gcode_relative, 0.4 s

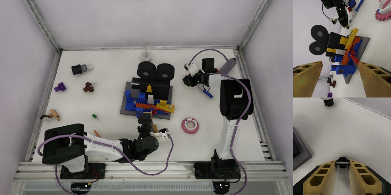R 497 -214 33, 53 46 -71, 65 -76 -1, 24. L 199 -11 128, 92 -29 -26, -34 -24 -91, 80. Camera -159 -4 966, 49 2 -87, 0 -100 -2

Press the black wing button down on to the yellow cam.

T1 G91 G1 X-3.5 Y-0.2 Z2.8 A0.0 B1.3 C-0.1 S0.0
T2 G91 G1 X0.0 Y0.0 Z0.0 A0.0 B0.0 C0.0 S80.4
